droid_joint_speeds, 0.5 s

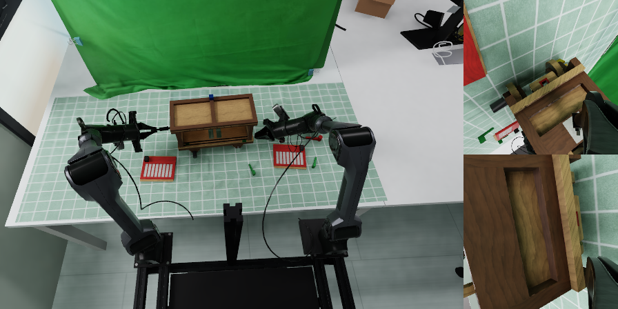R joints 5 120 -67 74 55 -40, 395 -92 64, 15 80 -58, -10 -57 -82, 0. L joints 28 106 -63 -64 62 -18, 396 310 125, 47 -65 -60, 83 9 55, 6. Camera -170 45 951, 48 -3 -88, -5 -100 1

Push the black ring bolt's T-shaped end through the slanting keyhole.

[0.00, 0.00, 0.00, 0.00, 0.00, 0.00, 1.00, -0.08, -0.19, 0.27, -0.19, -0.27, -0.01, 1.00]
